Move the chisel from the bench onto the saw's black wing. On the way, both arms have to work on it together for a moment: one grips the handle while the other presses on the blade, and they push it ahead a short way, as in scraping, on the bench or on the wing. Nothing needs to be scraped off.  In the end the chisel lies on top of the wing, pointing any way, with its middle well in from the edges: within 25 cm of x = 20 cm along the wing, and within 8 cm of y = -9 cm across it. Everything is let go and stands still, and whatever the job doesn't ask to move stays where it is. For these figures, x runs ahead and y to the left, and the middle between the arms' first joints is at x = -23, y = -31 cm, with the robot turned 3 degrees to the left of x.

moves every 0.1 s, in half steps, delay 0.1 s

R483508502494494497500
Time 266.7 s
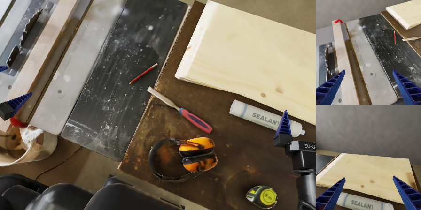C578 R592669276512524596599500487104e565682155 L404675300557559557571500430103e362632195

R463514504488486495500
R434522508479476491493
R419530509473470487493
R399534511466464484491
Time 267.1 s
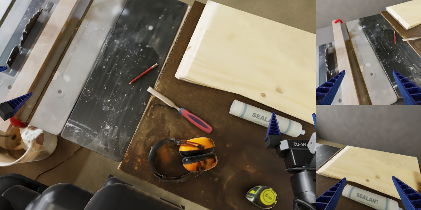C578 R583673276502535594600495499099e570678157 L404675300557559557571500430103e362632195

R393538512464460483494
R388538512464458483492
R390540511464460483494
R393540512464460483492
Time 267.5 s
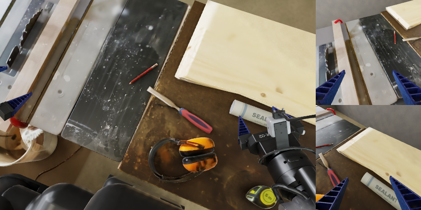C578 R561681279483559579595488530089e583668170 L404675300557559557571500430103e362632195

R393540512464460483494
R397546512463460481491
R396552510463460481494
R412558509465462485492
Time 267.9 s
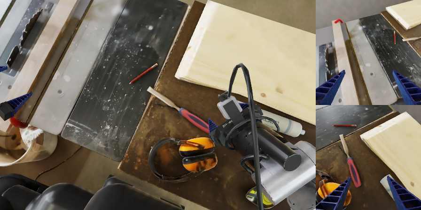C578 R539691280472580554580489558078e587660195 L404675300557559557571500430103e362632195

R422564507467464486495
R446562506473472487494e469480578
R461556503478476489500e475476559
R480542501485484492500
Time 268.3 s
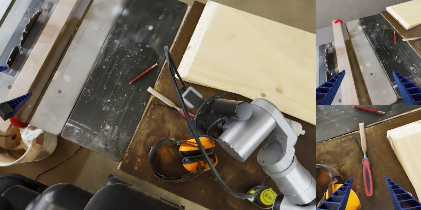C578 R525703282471591528563496577070e580658215 L404675300557559557571500430103e362632195

R484528500488490495500
R494514501494496497500
R498504501e503488505
Re506488499
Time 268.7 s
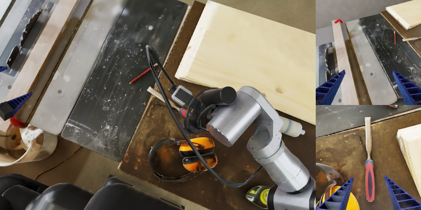C578 R522708282472594520558500581069e576656221 L404675300557559557571500430103e362632195

hold
hold
hold
R502518499500500500493
R504536498500500500493
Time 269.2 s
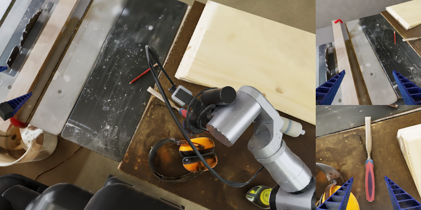C578 R522708282472594520558499582067e577656220 L404675300557559557571500430103e362632195

R506548494498500501486
R504546495498500501489
R503540496500500500494
R500530496
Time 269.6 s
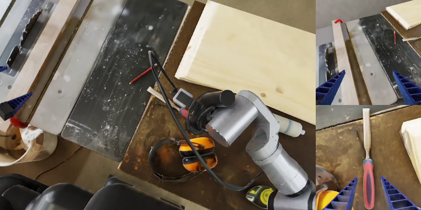C578 R523716282472594521558499581052e577659218 L404675300557559557571500430103e362632195

R498524496
R498516496
R498514496498498501495
R499514498498498501495
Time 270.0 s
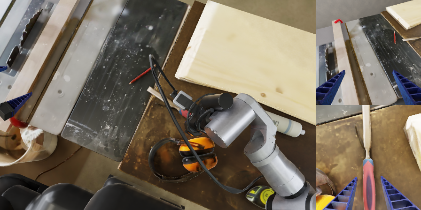C578 R524721281472594521558499582051e577661217 L404675300557559557571500430103e362632195

R499516498
R499516498
R499516498
R499510498
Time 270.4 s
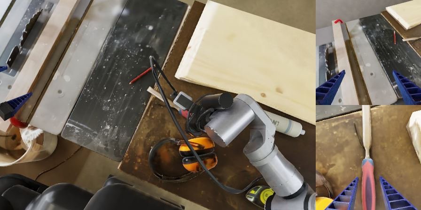C578 R524723281472594520558500582047e577662216 L404675300557559557571500430103e362632195

R498506496500500500460
R497502499500498500460
R496502497500498500467
R497500499500500500477
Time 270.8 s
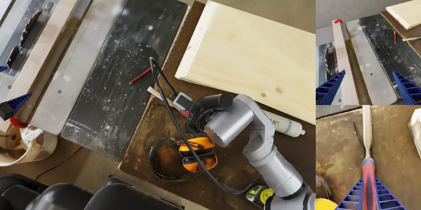C578 R524724281472594520557500582024e577662216 L404675300557559557571500430103e362632195

R497500499500500500477
R497500499500498500477
hold
hold
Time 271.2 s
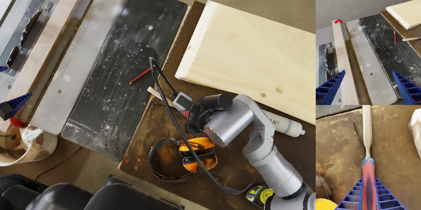C578 R524724281472594520557500582024e577662216 L404675300557559557571500430103e362632195

hold
hold
R497488499 L516512500497502499483
R496474500 L530524502496504497483
R489454506502498499490 L555542500492506493473
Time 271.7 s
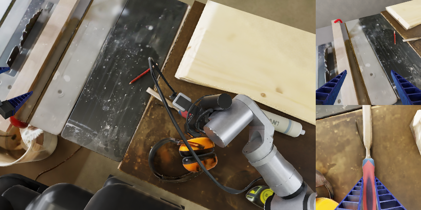C578 R523723280472594519557500582024e576662217 L406676300558559556571499429092e361632197

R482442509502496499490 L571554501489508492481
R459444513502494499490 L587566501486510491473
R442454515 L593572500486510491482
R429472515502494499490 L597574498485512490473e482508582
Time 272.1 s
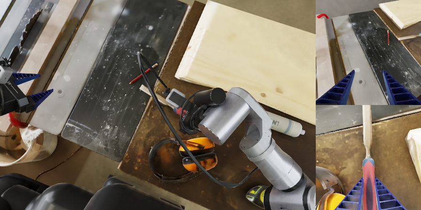C578 R517713282472594518555500584018e574658223 L420688301563560549567490426058e358632206

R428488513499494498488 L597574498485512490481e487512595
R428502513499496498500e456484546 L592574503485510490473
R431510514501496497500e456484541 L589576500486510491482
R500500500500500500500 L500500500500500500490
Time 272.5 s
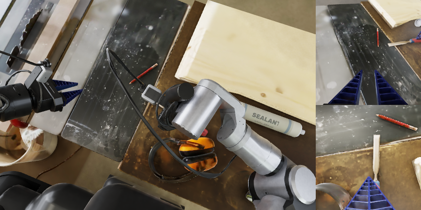C578 R501712284472594517551500586000e566656231 L440703302571559538560478423023e356633224

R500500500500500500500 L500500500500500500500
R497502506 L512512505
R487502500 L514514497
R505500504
